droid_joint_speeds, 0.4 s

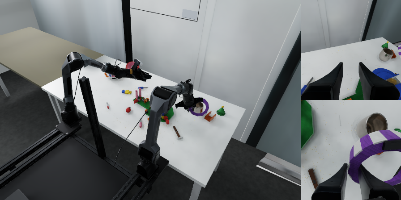R joints 3 108 -76 -6 43 -34, 437 -294 120, 37 -8 -93, 59 -75 30, 19. L joints -29 100 -62 -1 -14 -5, 456 44 224, 81 -44 -38, -43 -90 11, 29. Camera -458 -636 948, 63 45 -63, 59 -81 1

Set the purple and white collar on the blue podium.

[0.05, -0.09, 0.04, -0.21, -0.55, 0.52, 0.95, 0.18, -0.11, -0.36, -1.08, 0.85, 0.60, 0.63]
